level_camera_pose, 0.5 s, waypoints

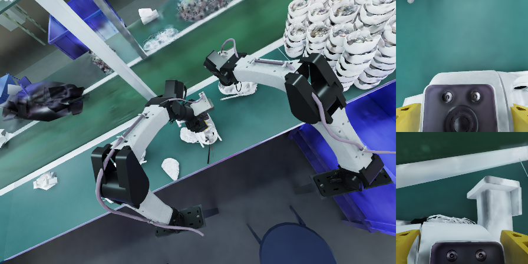R 1 618 523, 23 69 68, 95 -32 0, 69. L -174 628 329, 36 91 23, 38 9 -92, 69. Camera 719, -27 89 37, 96 29 0
R500655381523569568595468500069 L457657332536591523538509408069

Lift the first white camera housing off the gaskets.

R499644379511570571592466519028 L452645333536589528542511410028
